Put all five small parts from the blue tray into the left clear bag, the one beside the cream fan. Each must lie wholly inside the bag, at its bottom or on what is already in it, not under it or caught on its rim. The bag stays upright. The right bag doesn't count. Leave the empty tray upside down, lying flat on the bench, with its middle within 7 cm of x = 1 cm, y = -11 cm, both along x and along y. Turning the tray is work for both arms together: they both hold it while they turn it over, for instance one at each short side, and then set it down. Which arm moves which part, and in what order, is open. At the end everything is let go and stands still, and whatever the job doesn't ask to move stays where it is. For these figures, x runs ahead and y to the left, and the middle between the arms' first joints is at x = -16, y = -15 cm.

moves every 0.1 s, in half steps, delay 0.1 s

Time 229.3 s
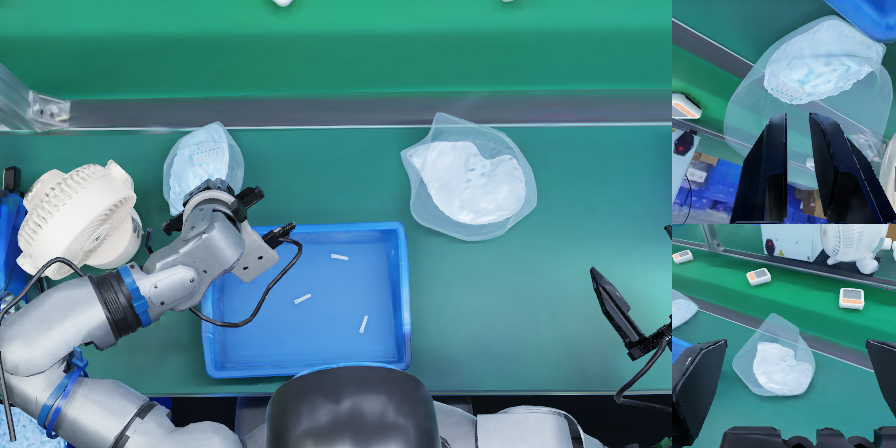C579 R563679279453528584588504548082e571696221 L462717300490586551416520450015e429671258

L616476390455570511500
L618492388451578513500
L616514390449582515500
L609528395449580515500
L594560410453572515500
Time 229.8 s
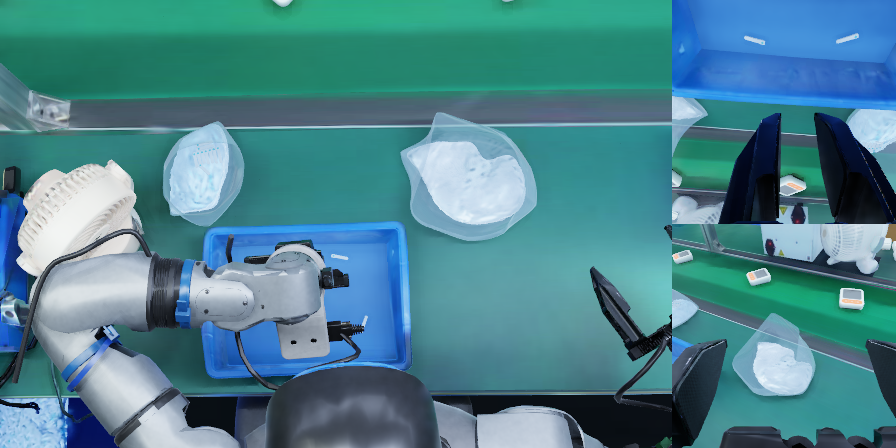C579 R563679279453528584588504548082e571696221 L490715277505598521400504505019e441669268

L579582423457564515500e603528541
L549594451471540510500e575530523
L526594470483522507500
L505572488494506506500
L500550494
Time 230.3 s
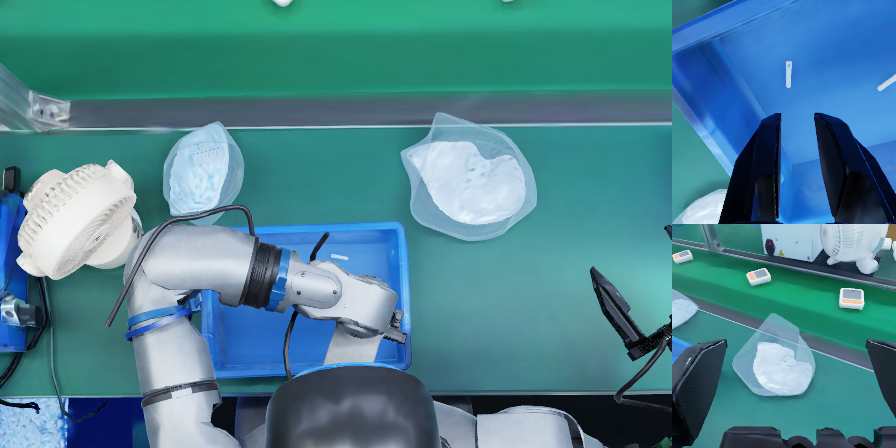C579 R563679279453528584588504548082e571696221 L502733266501600499406502534019e457675275

L498524500
L500512498
L500504496
L500504494
L500502494
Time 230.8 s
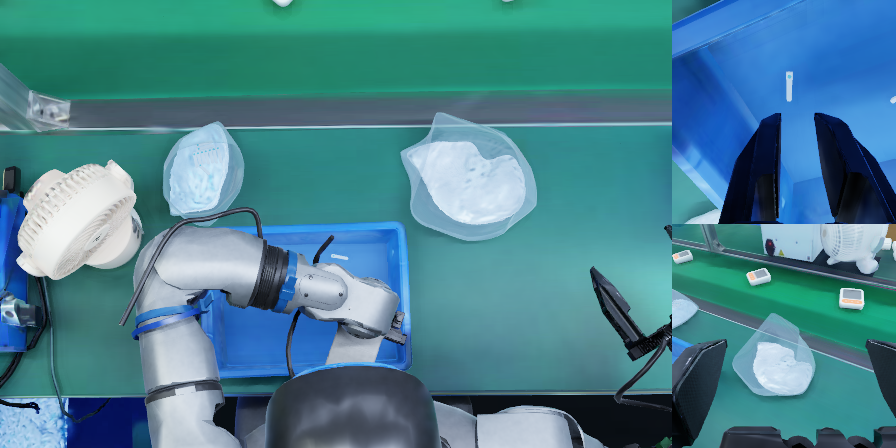C579 R563679279453528584588504548082e571696221 L502736267500600500406500534019e459678275

L500502494
L500502494
L500502496
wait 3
L500510498
L500520496
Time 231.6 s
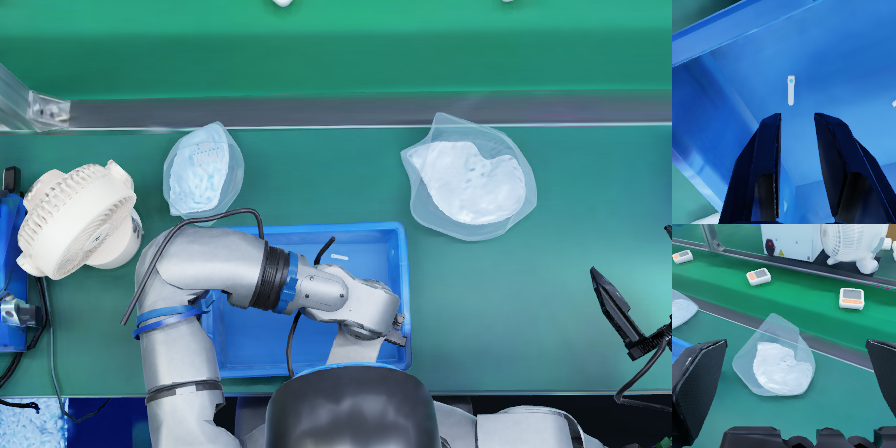C579 R563679279453528584588504548082e571696221 L502736266500600499406501534019e459679275

L502530498
L502534502
L502530504
L500526504
L500518504
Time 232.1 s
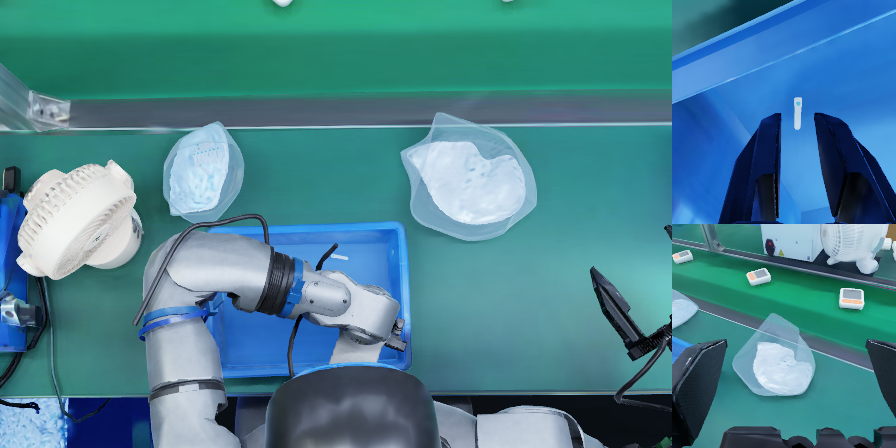C579 R563679279453528584588504548082e571696221 L503743265500600498406501535019e460682274

L500512504
L500506504
L500504502
L498504502502500498492
L498504502502500498492
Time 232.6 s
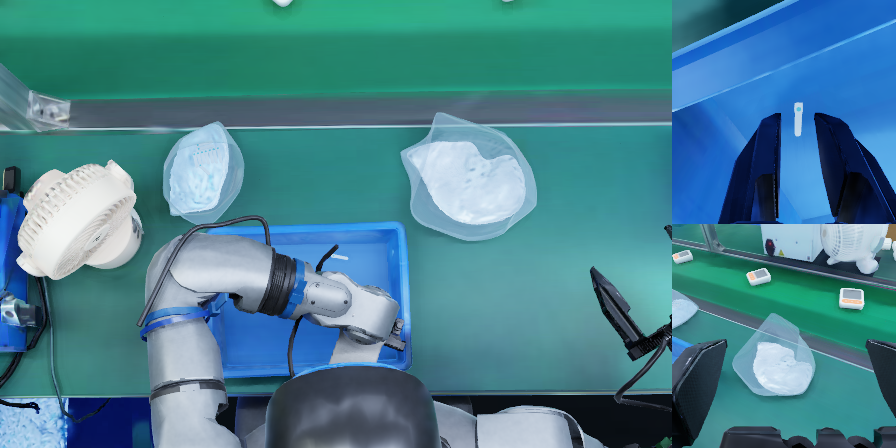C579 R563679279453528584588504548082e571696221 L502744265500600499406500535017e460683274

L500504500502500498489
L504502500500498498493
L506504498
L510504497498498494500
L510502497498498494500
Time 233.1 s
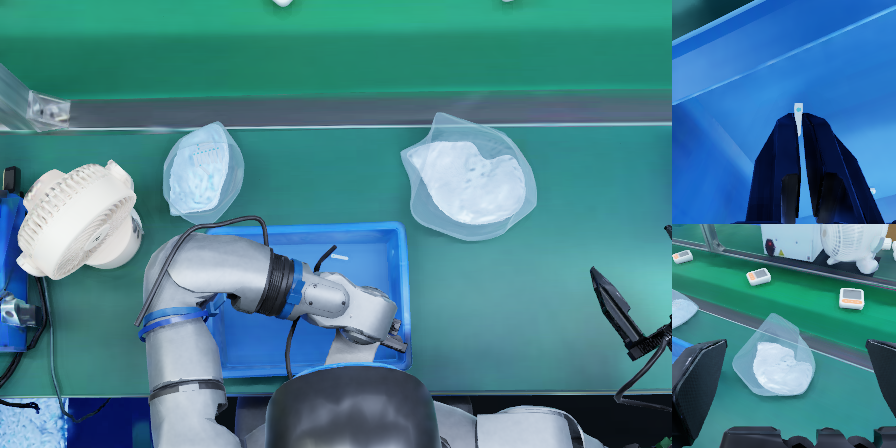C579 R563679279453528584588504548082e571696221 L501744266498600501406498535004e459682274

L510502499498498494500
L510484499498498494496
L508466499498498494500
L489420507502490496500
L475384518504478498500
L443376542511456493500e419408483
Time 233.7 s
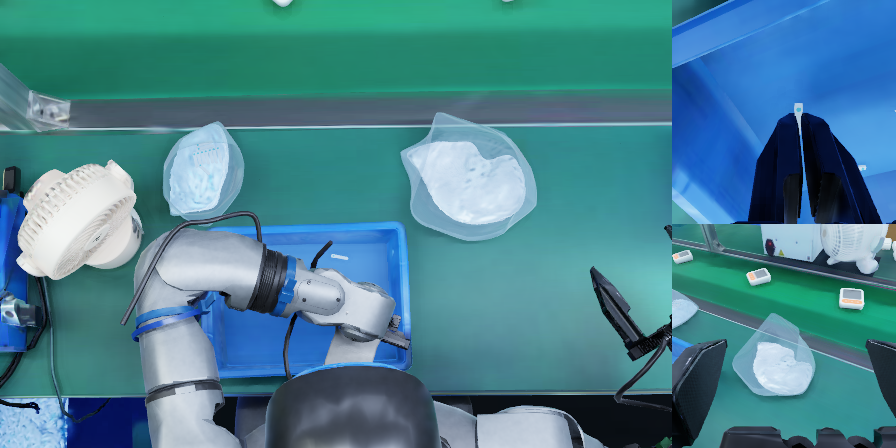C579 R563679279453528584588504548082e571696221 L500732268501600503404500529003e454676272

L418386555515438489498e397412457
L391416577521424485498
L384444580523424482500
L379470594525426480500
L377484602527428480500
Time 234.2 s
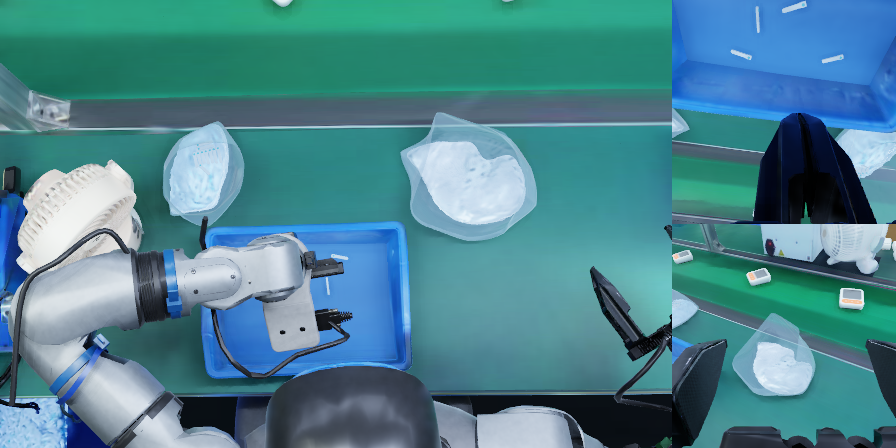C579 R563679279453528584588504548082e571696221 L476715285505598520404510474000e434663262

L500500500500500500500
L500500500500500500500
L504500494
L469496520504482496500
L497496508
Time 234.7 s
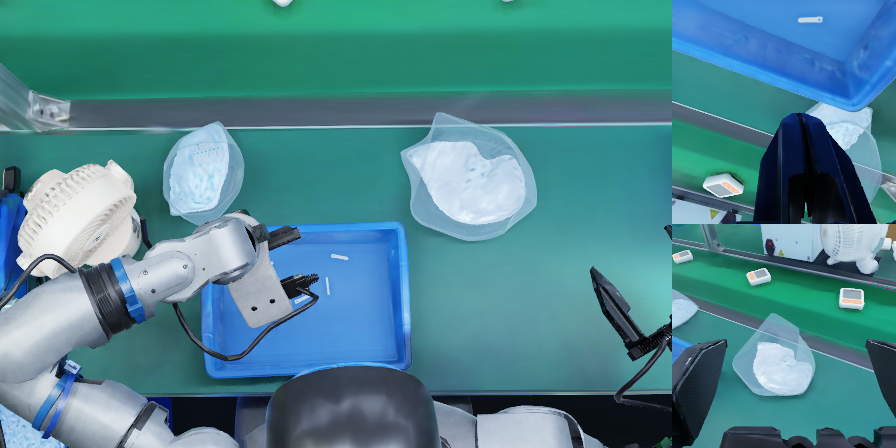C579 R563679279453528584588504548082e571696221 L471715288506597523407514465000e429663256

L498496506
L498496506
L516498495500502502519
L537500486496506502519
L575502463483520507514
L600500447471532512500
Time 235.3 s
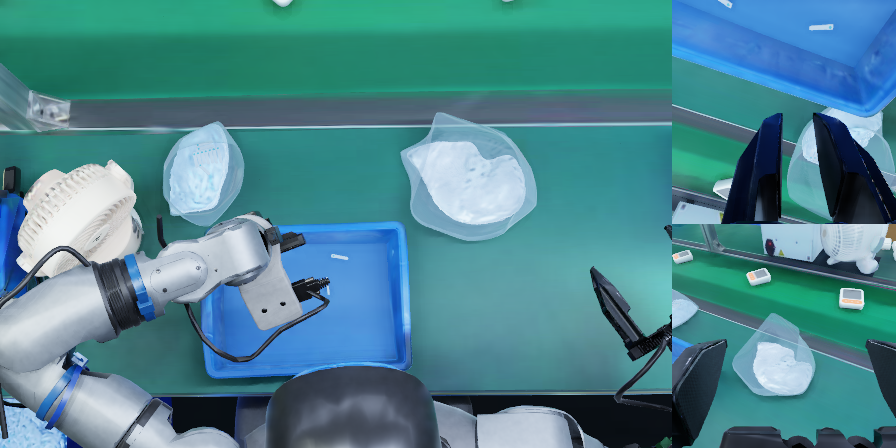C579 R563679279453528584588504548082e571696221 L477716286506598520406512470018e433665261

L592538450467534512500
L565578464471526512500
L525596484483512509500
L510590499496506506500
L497562508
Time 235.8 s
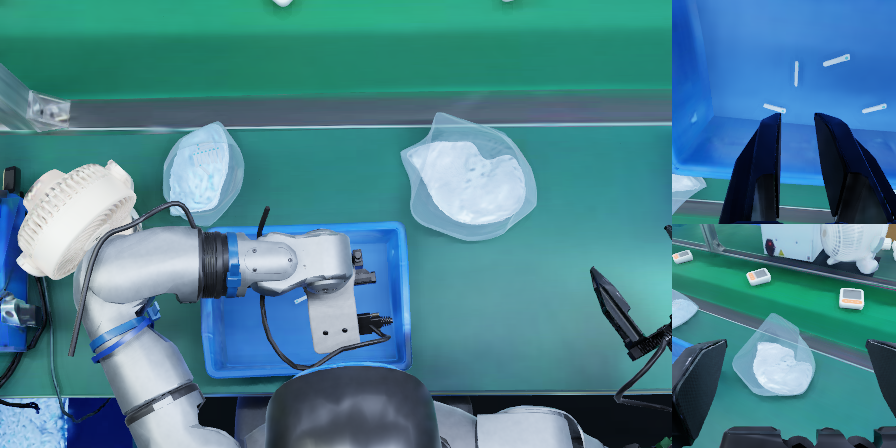C579 R563679279453528584588504548082e571696221 L491730278502600500401502487019e447671272

L500542506
L498518504
L498508502
hold
hold
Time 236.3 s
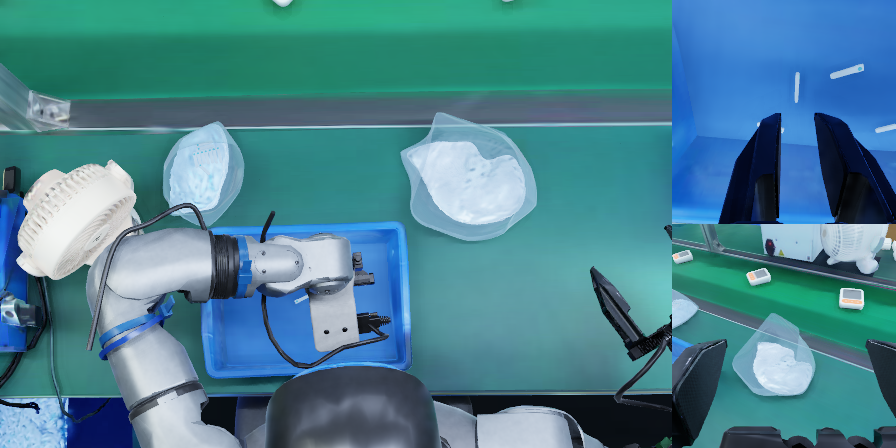C579 R563679279453528584588504548082e571696221 L491735278501600501401501487019e448675272

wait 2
L500512498
L498524496498502500500
L498534496
L498536498498504500500
L500532498
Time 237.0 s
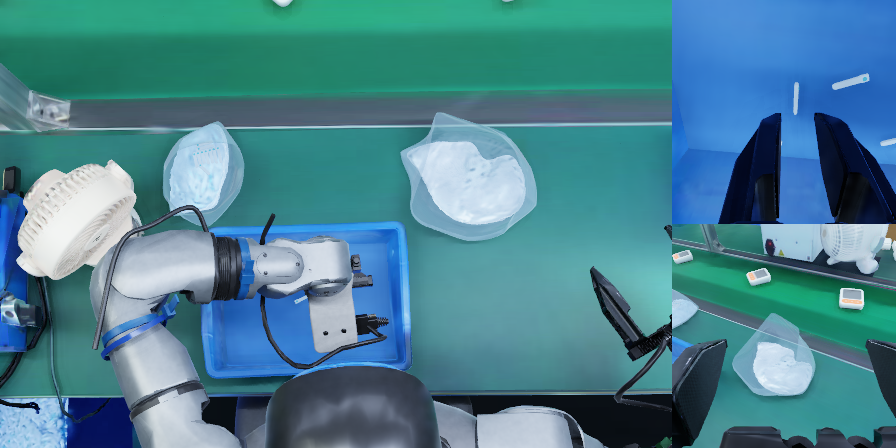C579 R563679279453528584588504548082e571696221 L491740278501600500401501488019e448677272

L498528500
L498520500
L500514500
L500508498
L500508498
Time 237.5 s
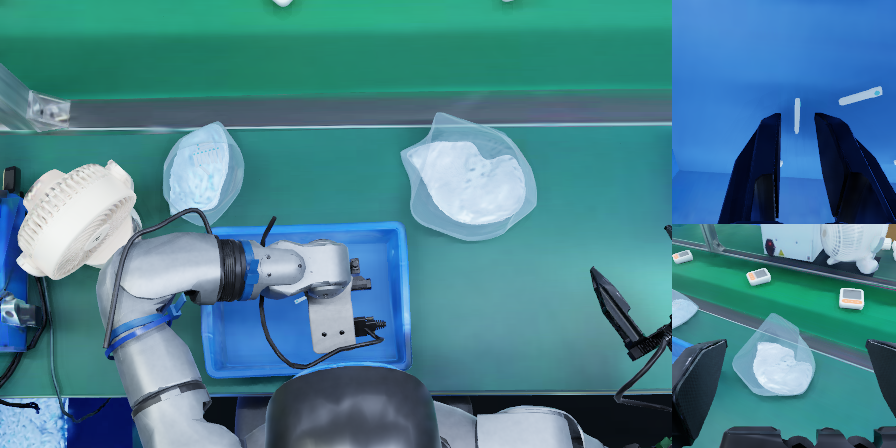C579 R563679279453528584588504548082e571696221 L491744278501600500401501490019e449680272

L500508498
L500508498
L500508498
L500508498
L500508498
L500508498
L500508498
L500508498
L500508498
L500508498
L500508498
L500508498500498500492
L498508498500498500492
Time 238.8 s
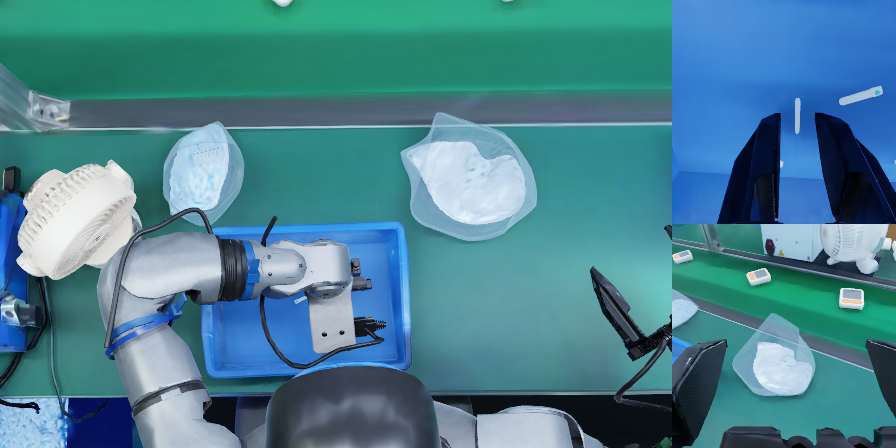C579 R563679279453528584588504548082e571696221 L491744278500600500400500490017e449680272

L500508498500498500489
L504508498500498498492
L506508498
L512508499501498492500
L512504499501498492500
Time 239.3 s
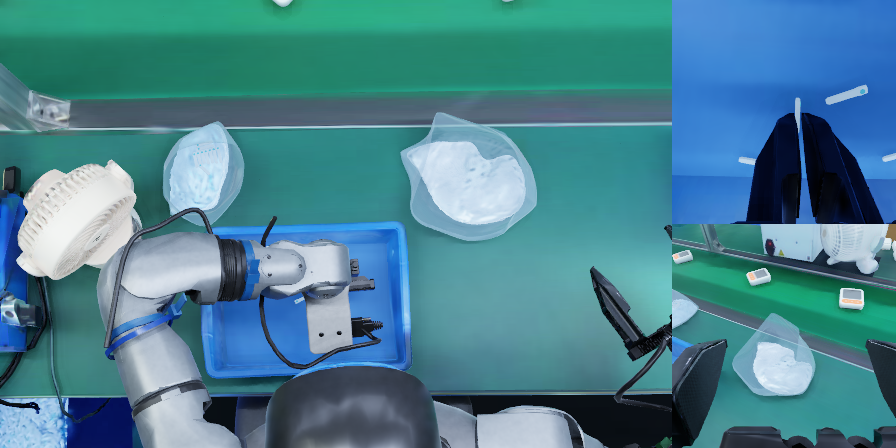C579 R563679279453528584588504548082e571696221 L489744278497600500401497490003e449680272

L512504499501498492500
L512504497501498492500
L512504499501498492496
L512504499501500492500
L512504499501500492500
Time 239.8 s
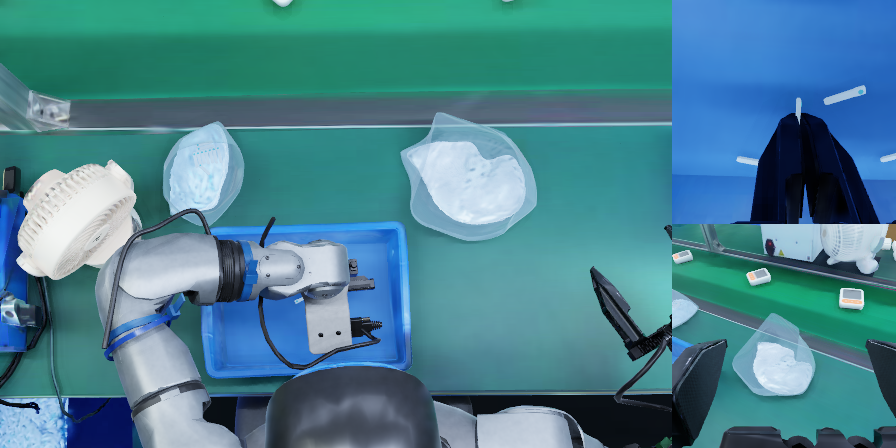C579 R563679279453528584588504548082e571696221 L489744278497600500401497489001e449680272

L514504499499500492500
L514504499500500494500
L512486499498500494499
L512466499500498494499
L500418504503490490500
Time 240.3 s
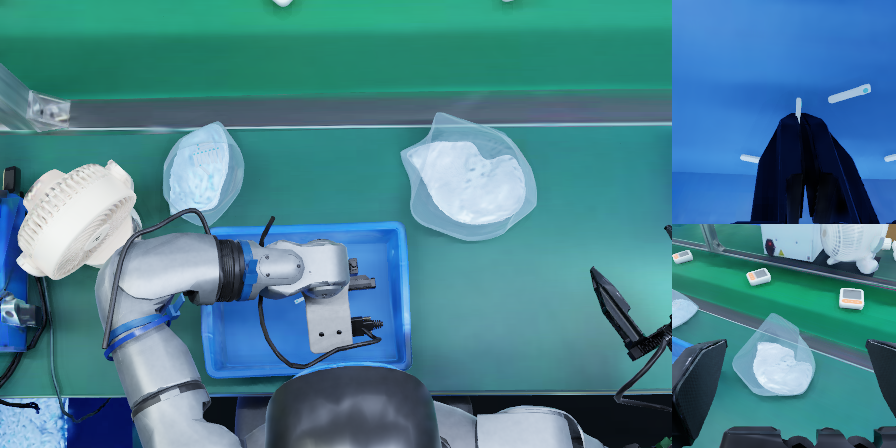C579 R563679279453528584588504548082e571696221 L491742278500600501401501489001e446677270

L481378509507484488500
L448368531515462479500
L425376543522448469500
L398414563528438472500
L389442577532440478500
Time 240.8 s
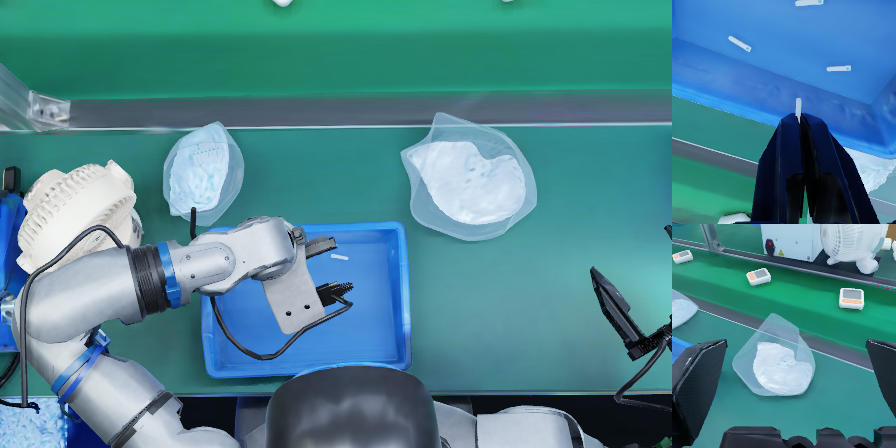C579 R563679279453528584588504548082e571696221 L475717288511598518411518458001e432666261

L392478581527450488500
L404496580522460493500
L436506560516474499500
L453506543510482501500e496516498
L476502522506490500500e498514500
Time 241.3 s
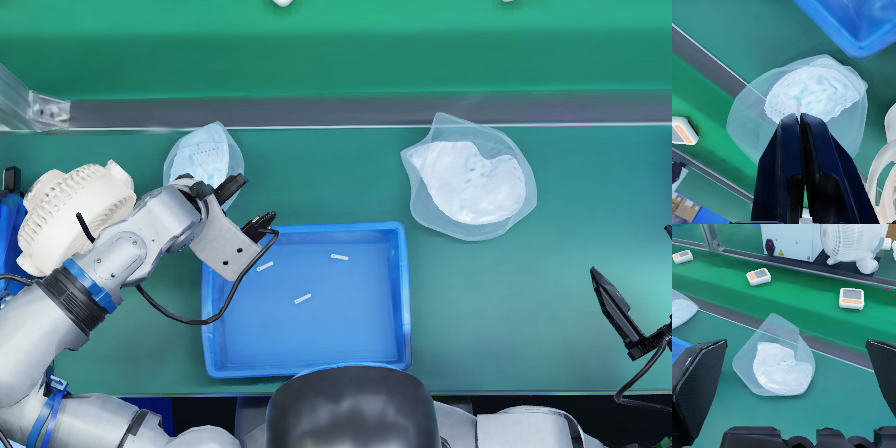C579 R563679279453528584588504548082e571696221 L457716301509594534427529438001e425665250

L491494515
L499490510
L498494504
L500496504
L500496504
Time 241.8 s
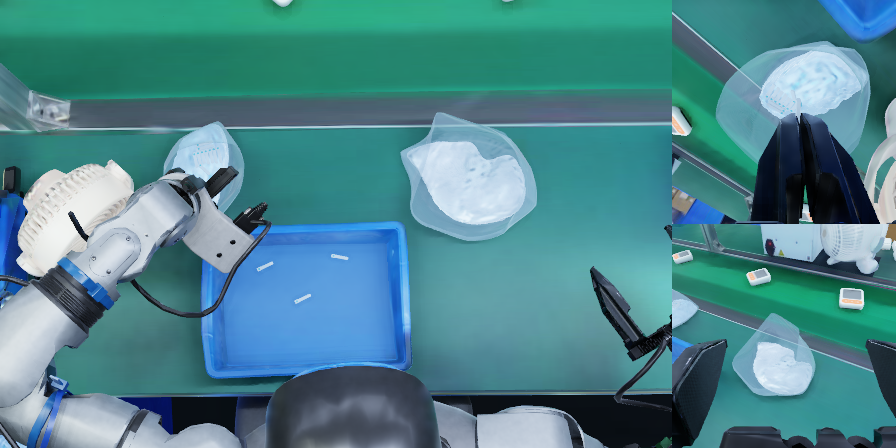C579 R563679279453528584588504548082e571696221 L456716303509593536428531438001e425667250

hold
hold
hold
hold
L502520506
L503538514
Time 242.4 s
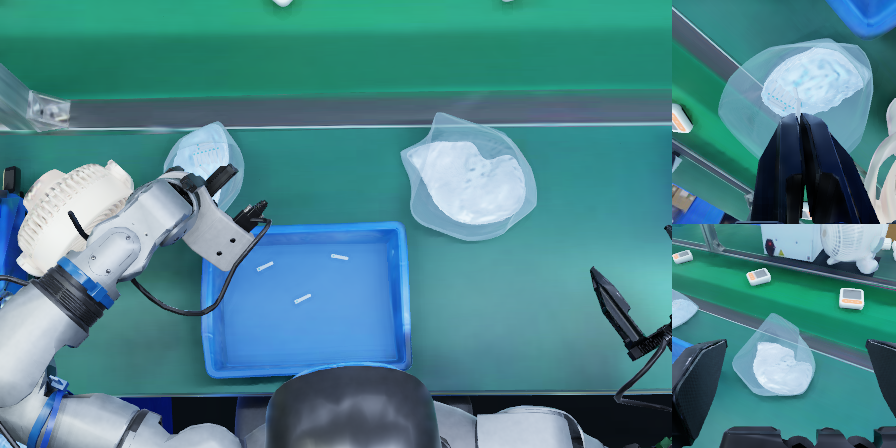C579 R563679279453528584588504548082e571696221 L456716303508593536428531438001e425667251

L503554520
L501556522
L499548520
L499540516
L497526512
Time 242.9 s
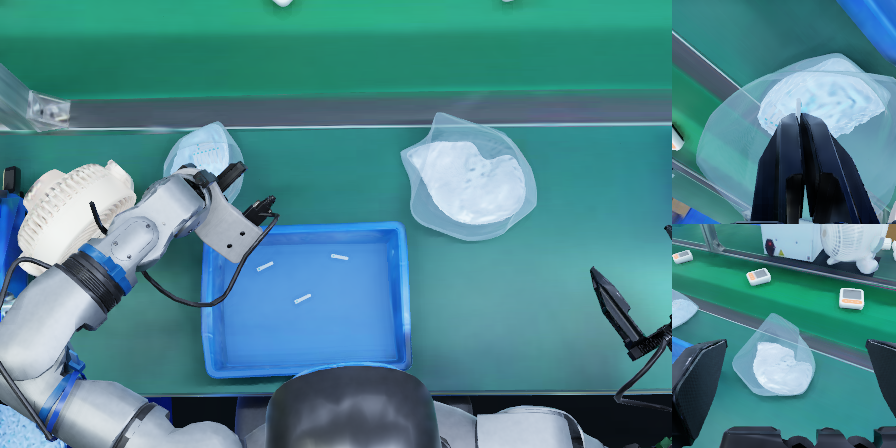C579 R563679279453528584588504548082e571696221 L457727307509593536428531437001e427672255

L497518508
L498508504500500500514
L500506500498502500512
L502502498498502500508
hold
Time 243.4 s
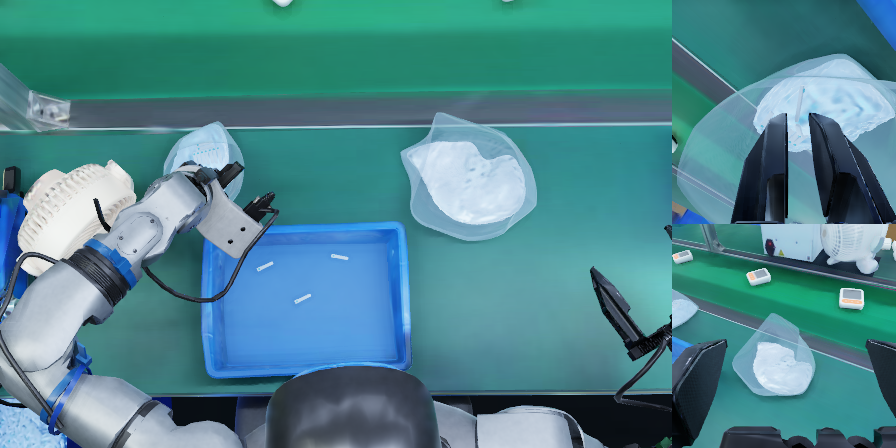C579 R563679279453528584588504548082e571696221 L457730308508593536428530437012e428673256

hold
hold
L503478488
L501454480
L517426451498522504500
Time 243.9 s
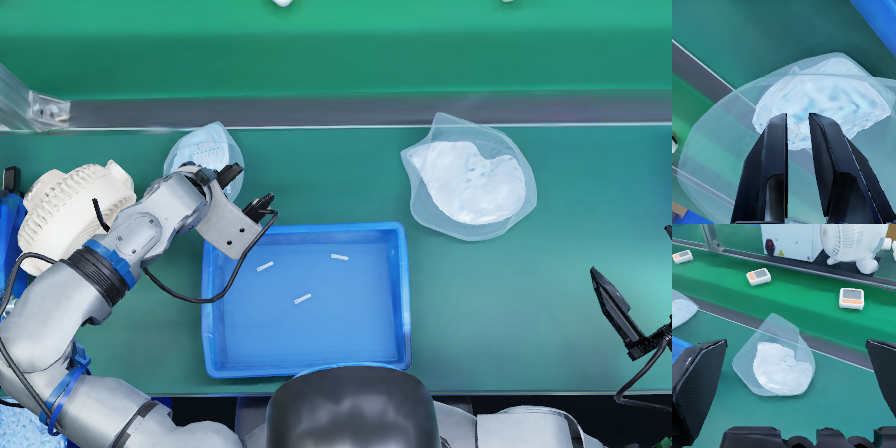C579 R563679279453528584588504548082e571696221 L456727307507593535428530437012e427671255

L537410430495546508500
L556430420491578513507
L559458422489596519507e502492500
L555484430486604523500e511506521
L554488438489606521500
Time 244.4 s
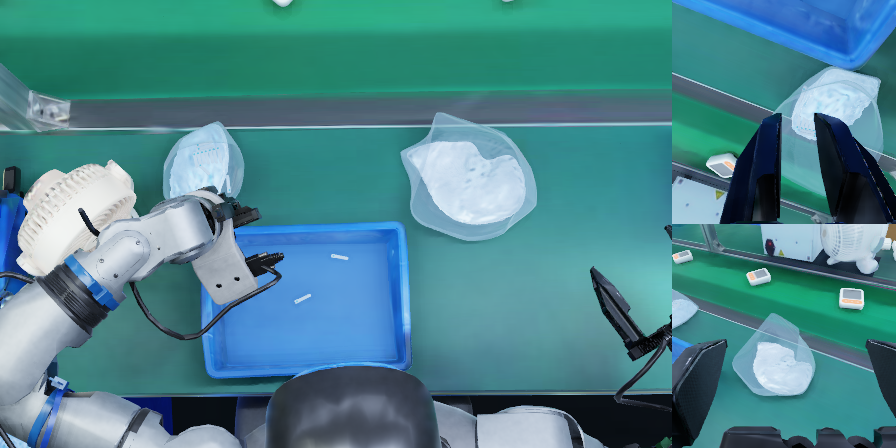C579 R563679279453528584588504548082e571696221 L466713292514596524403518483018e427665253

L548498443491606521500
L544506443490606523500
L542522445488604523500
L538534446488604525500
L535558450488600525500
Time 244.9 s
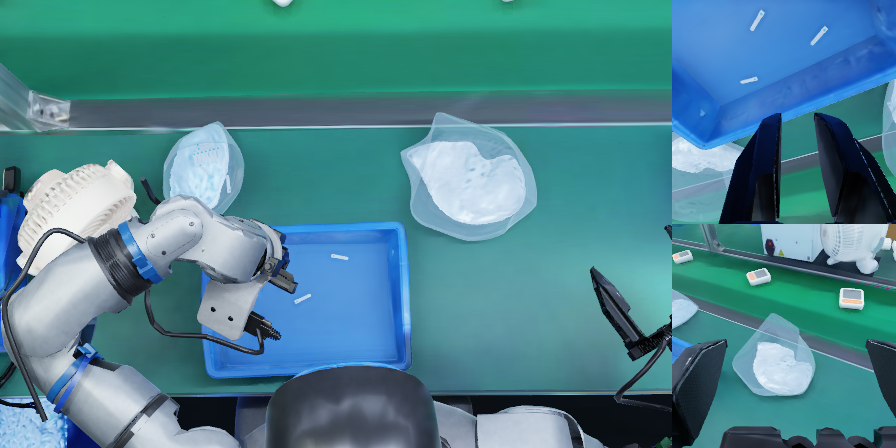C579 R563679279453528584588504548082e571696221 L479715280510599507420504560018e435669263

L533572452490600523500
L520588467493568518500
L507592482497540512500
L500570496500516506500
L500544504504506502500
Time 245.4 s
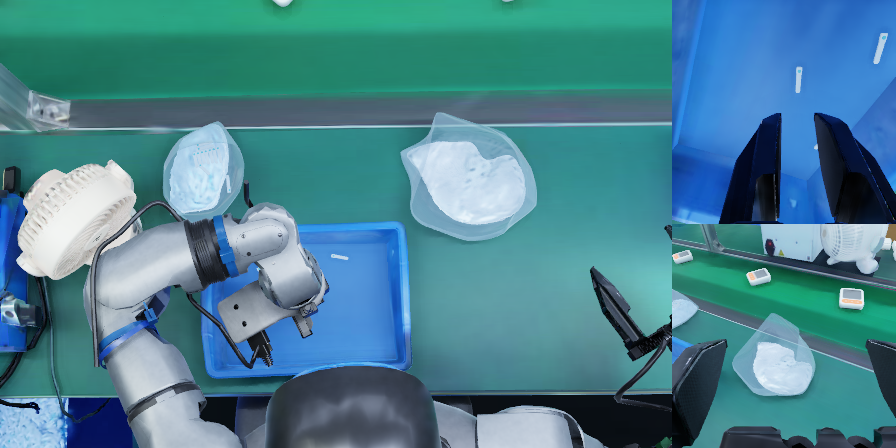C579 R563679279453528584588504548082e571696221 L484733273501600498457502590018e446680270

L498520504
L500508500
hold
L500502496
L500502496
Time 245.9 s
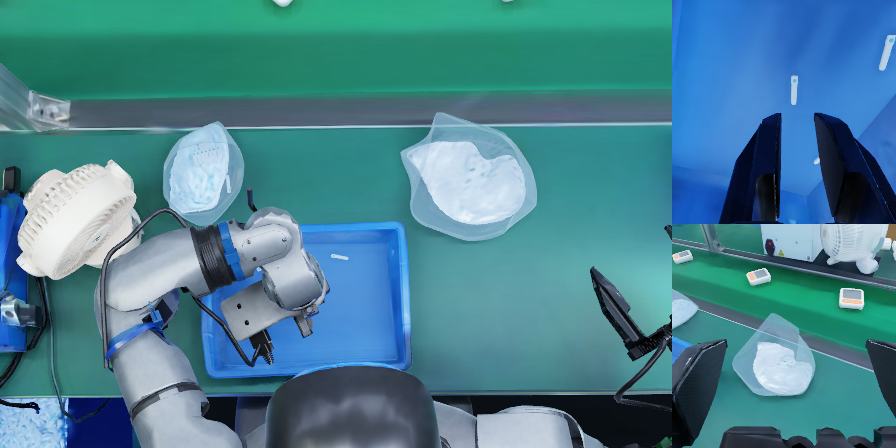C579 R563679279453528584588504548082e571696221 L484736274500600500457500590018e447685269

L500502496
L500500496
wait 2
L500512498
L498522498498502500500
L496532504
L495532508
L497530508e502514494
L497524508e500504498
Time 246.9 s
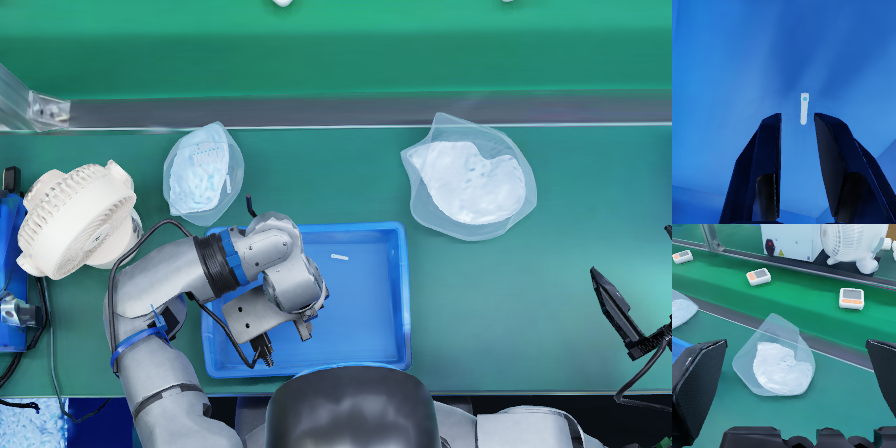C579 R563679279453528584588504548082e571696221 L484742272501600497458503591018e447690268

L495518508
L496514504
L498508502
L498506502e500494502
L498506500502500502492e498494502
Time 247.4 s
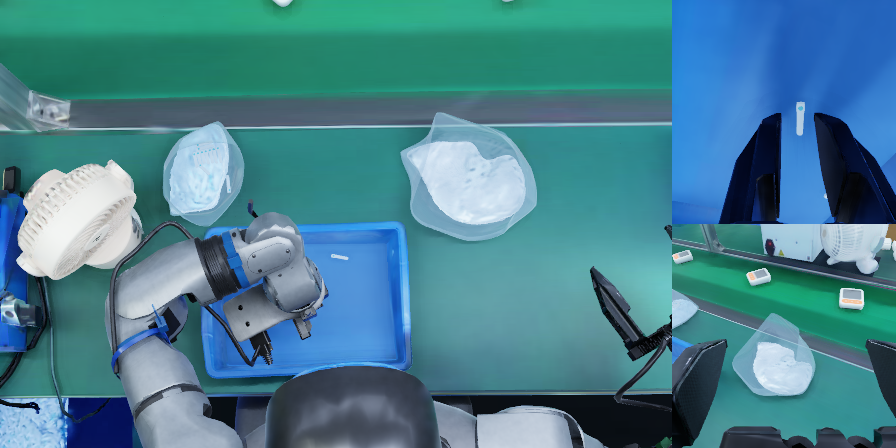C579 R563679279453528584588504548082e571696221 L484744273501600498459502591018e447690268

L498506500502500502492
L500506498500498500490
L500506496498498500494
L503506492
L503506490
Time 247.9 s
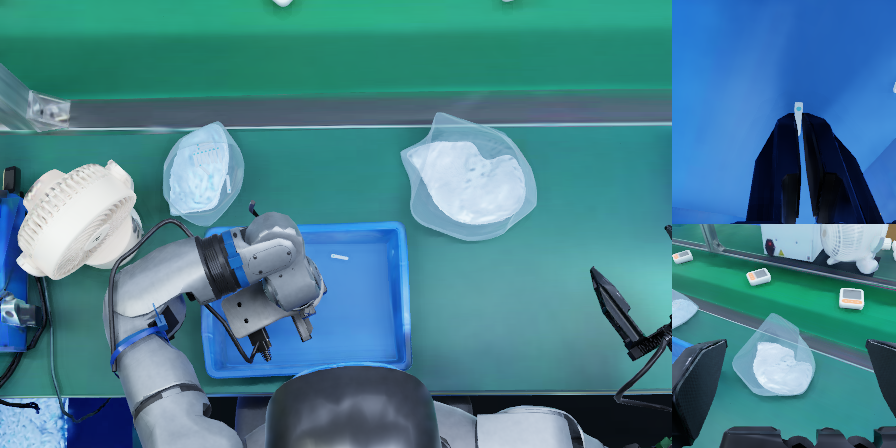C579 R563679279453528584588504548082e571696221 L483744275499600501459498591004e447689268

L503506490
L503506490
L503490490496500498496
L503474490
L494426500502492500500
L485388513508484505500
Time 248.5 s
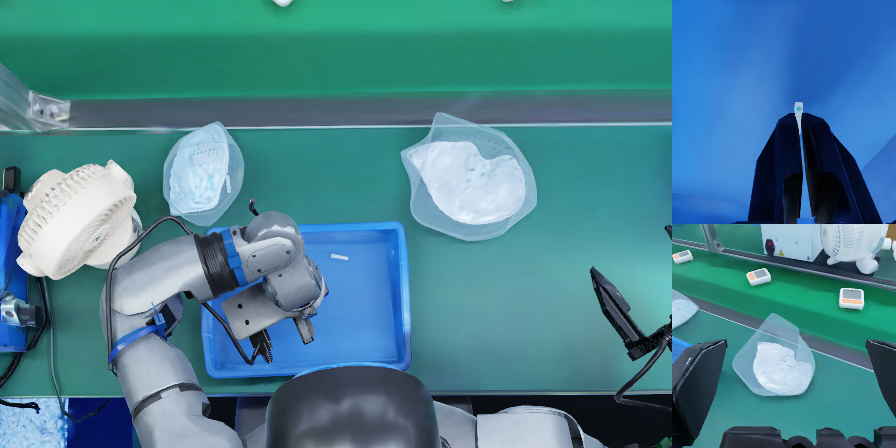C579 R563679279453528584588504548082e571696221 L483738275501600502458498591003e445683268

L460376533519458509500
L441384548529436510498
L412420582544420507498
L401454600548420503498
L405488604546432501498
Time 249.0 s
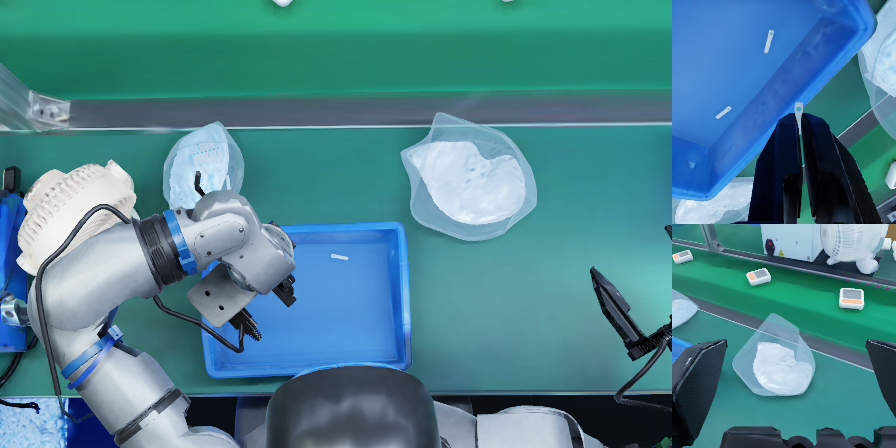C579 R563679279453528584588504548082e571696221 L469716289489596525425475561003e438664266

L417498607544444499498
L440502580532464498498
L458498559524476500498
L478494533514488501498
L487494517508492501498
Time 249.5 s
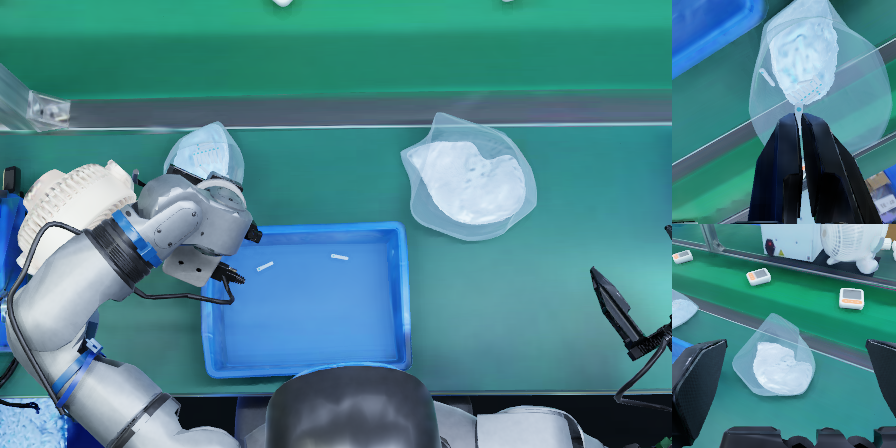C579 R563679279453528584588504548082e571696221 L457717304480589540412466533003e433667262

L493496510504496500498
L493496508
L493496508
L496496506
L496496506
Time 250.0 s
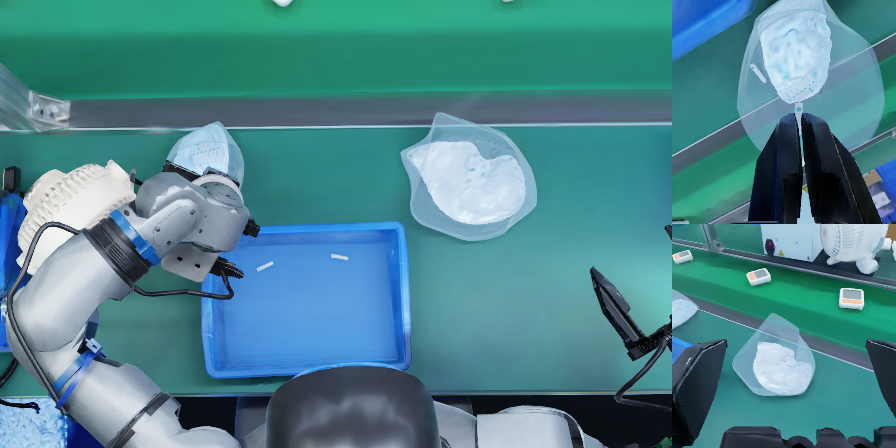C579 R563679279453528584588504548082e571696221 L457717305480589541412466532003e433667262

L496496504
L498498502
hold
hold
L495518510
L493534520
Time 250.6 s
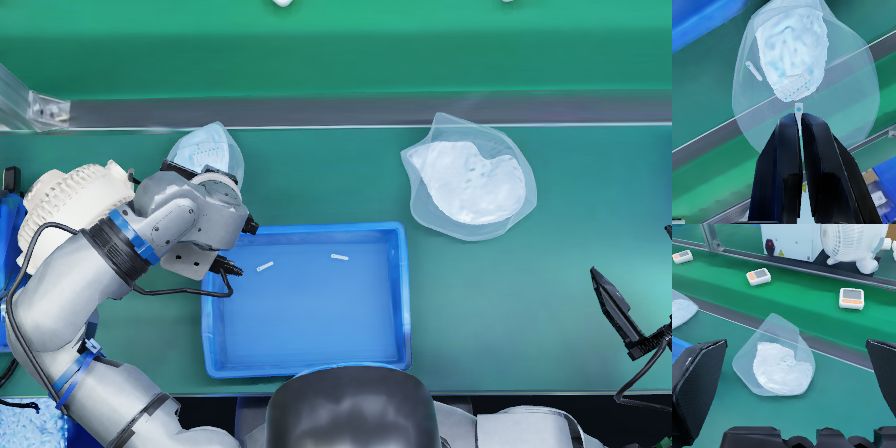C579 R563679279453528584588504548082e571696221 L456717305480589541411465531003e433668263

L490548527
L492550532
L490544527
L490534525
L493522518
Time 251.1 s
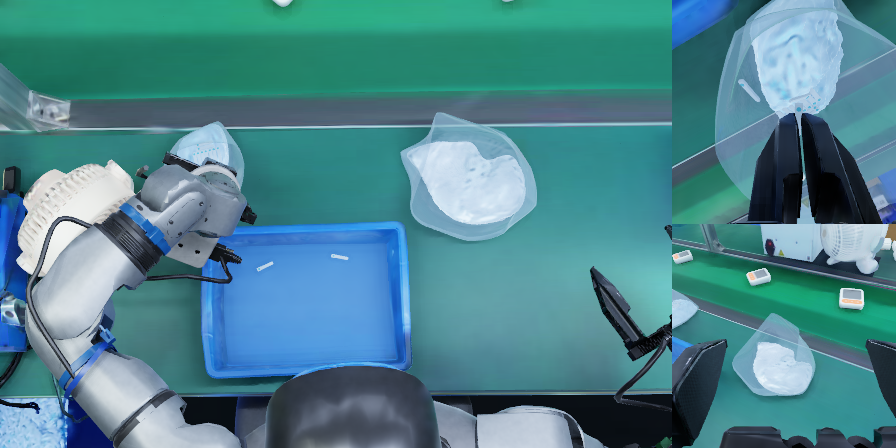C579 R563679279453528584588504548082e571696221 L455727311480589541411466531003e435673264

L495516512
L498510504500500502514
L500506500500500500513
L500504498500500500509
hold
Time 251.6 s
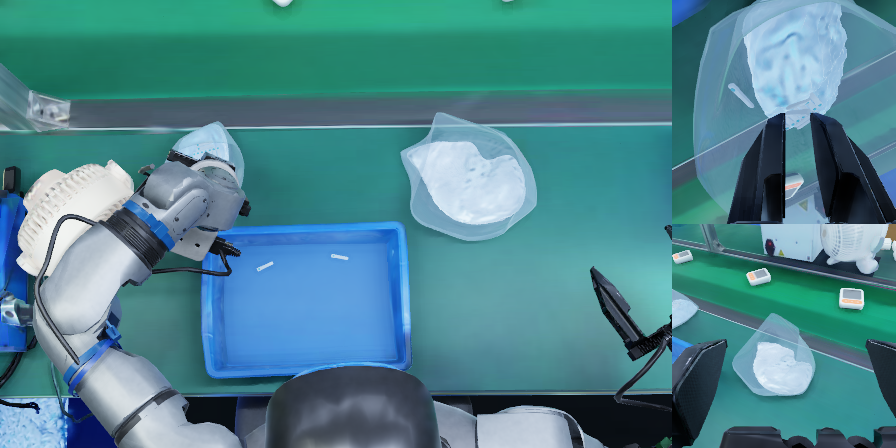C579 R563679279453528584588504548082e571696221 L454729312480589541411466530014e436674265

hold
hold
L503484488
L508464476
L528432448492512497500
L547410425484522497500
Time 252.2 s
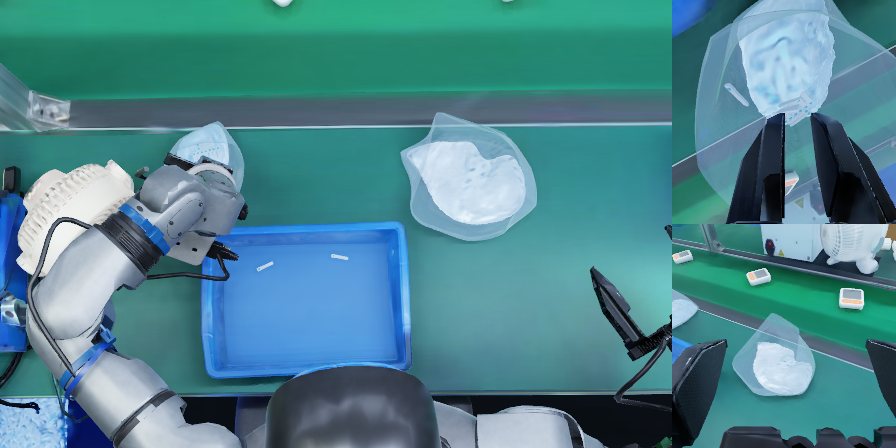C579 R563679279453528584588504548082e571696221 L454723309478588542412464530014e435671264

L558426408466548496500
L567456398448568493500
L559500402440578494500
L556524412440578494500
L538538438456560497500
